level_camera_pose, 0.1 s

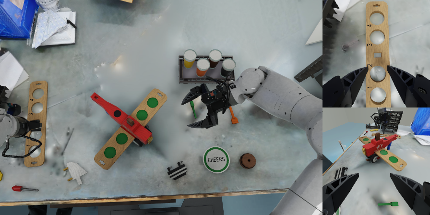R 102 892 303, -77 61 -18, -22 0 97, 82. L -499 982 276, -3 97 26, 99 0 11, 59. Camera 1026, 0 94 34, 100 0 0
R525723326423561482478500597082 L375746319497597526599500511059

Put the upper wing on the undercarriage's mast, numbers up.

L375746319497597526599500511063
